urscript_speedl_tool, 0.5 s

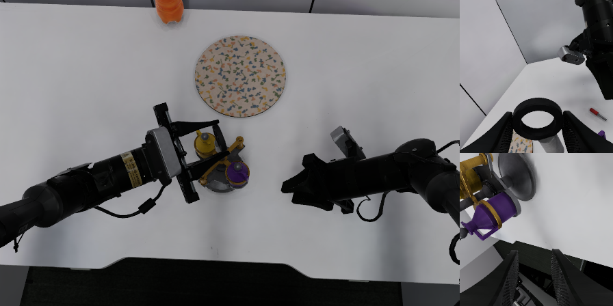R 114 760 176, -76 65 -2, 59 68 -43, 28. L -23 670 242, 90 17 41, 32 39 -87, 45. Camera 872, 0 95 31, 100 0 0

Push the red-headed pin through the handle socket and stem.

speedl(in_tool([0.097, 0.061, -0.005, -0.83, 0.31, 0.45]), a=5) # right
rq_move(186) # right
speedl(in_tool([-0.007, 0.001, 0.000, -0.09, 0.03, 0.03]), a=5) # left
rq_move(255) # left
